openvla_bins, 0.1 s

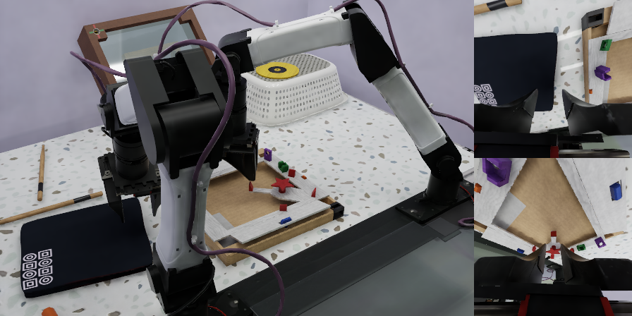R 24 24 1097, -1 86 50, 13 -50 86, 33. L -187 97 1004, -14 60 79, 94 -18 30, 55. Camera 654, 0 -86 -51

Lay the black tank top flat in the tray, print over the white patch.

128 131 130 128 128 128 101 128 132 130 127 128 128 163
